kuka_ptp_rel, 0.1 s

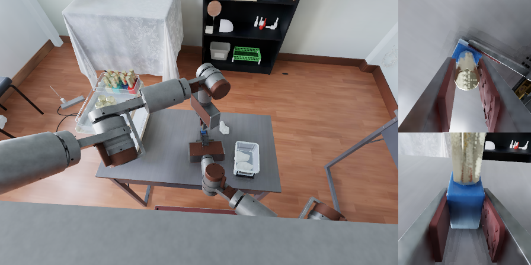R joints 118 -101 -146 -57 -56 45 83, 539 8 20, 94 12 -30, 13 -99 0, 22. L joints -138 -115 153 -40 -32 84 -3, 550 8 81, 0 0 -100, -82 -58 0, 17. Torso joints 84. Base. Head 3 58. Camera 61 2 790, 53 3 -85, 6 -100 0

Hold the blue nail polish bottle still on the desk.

R: GRIP(0.0)
L: PTP_REL {A1 0.03, A2 0.00, A3 -0.09, A4 -0.02, A5 0.07, A6 0.03, A7 -9.87}
L: GRIP(2.6)
